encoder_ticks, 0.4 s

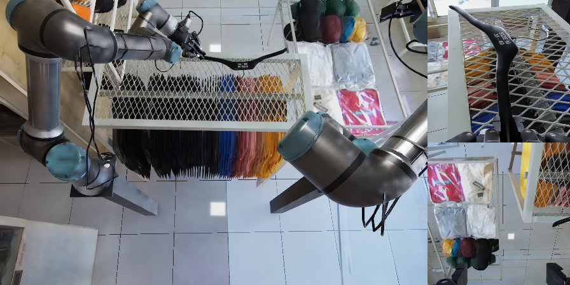R joints 44 -126 111 -95 -71 -41, 373 -551 692, 47 -1 -88, 2 100 0, 87. L joints 55 -53 100 -154 -132 -116, 528 52 337, -21 -67 -71, -96 28 2, 18. Camera -259 17 1338, 35 -1 -94, -2 -100 0
2547,614,3307,968,1243,1578,87,2672,1446,3186,295,547,728,18

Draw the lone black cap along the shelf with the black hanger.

2547,614,3307,968,1243,1578,88,2743,1445,3200,134,642,444,0
